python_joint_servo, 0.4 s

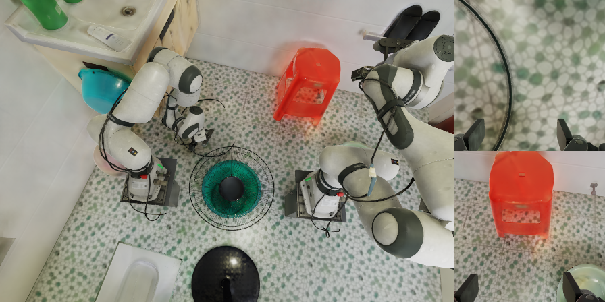R joints -3 -64 -9 -164 -6 128 -6, 348 -480 799, 47 0 -88, -1 -100 0, 88. L joints -32 62 0 -137 3 188 73, 259 249 176, -16 8 -98, -93 31 18, 78. Camera -294 21 1514, 37 2 -93, 9 -100 2
right.servo_j([-0.045, -1.114, -0.162, -2.856, -0.099, 2.226, -0.110])
right.gripper.move(0.088)
left.servo_j([-0.550, 1.078, -0.003, -2.383, 0.052, 3.280, 1.283])
left.gripper.move(0.078)

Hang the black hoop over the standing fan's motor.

right.gripper.move(0.089)
left.servo_j([-0.673, 1.334, 0.064, -2.259, 0.014, 3.538, 1.244])
left.gripper.move(0.071)
